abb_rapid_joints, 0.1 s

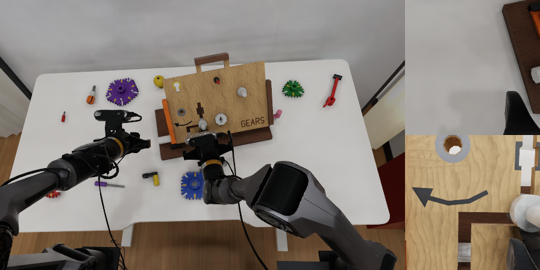R joints 61 134 -63 61 -53 -23, 365 38 99, 89 19 -42, 21 -98 1, 16. L joints -18 87 -33 66 11 -78, 327 241 168, 57 -2 -82, -2 -100 1, 30. Camera 14 -10 873, 41 6 -91, 2 -100 -6
T_ROB_R: MoveAbsJ [60.7,134.4,-63.5,60.6,-53.5,-23.1], vmax, fine, tool0;
T_ROB_R: g_MoveTo 16.3;
T_ROB_L: MoveAbsJ [-17.7,87.1,-33.0,65.8,11.0,-77.8], vmax, fine, tool0;
T_ROB_L: g_MoveTo 29.6;

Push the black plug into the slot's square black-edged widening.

T_ROB_R: MoveAbsJ [59.6,132.9,-64.3,61.1,-51.7,-24.6], vmax, fine, tool0;
T_ROB_R: g_MoveTo 0.0;
T_ROB_L: g_MoveTo 30.4;
